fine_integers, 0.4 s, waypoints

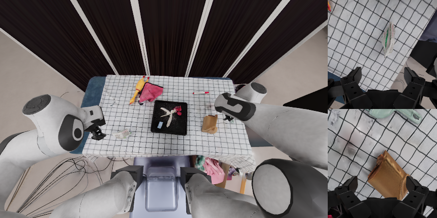R 464 -413 136, 0 2 -100, -87 -50 -1, 85. L 309 331 263, 0 0 -100, -89 -46 0, 75. Camera 194 -15 852, 38 1 -92, 3 -100 0
46448,-41309,13634,-27074,15606,205,8488,30907,33132,26337,26810,-16319,63,7484

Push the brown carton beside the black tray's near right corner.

47438,-43873,12155,-27093,15864,43,8500,30891,33124,26341,26806,-16321,64,7513
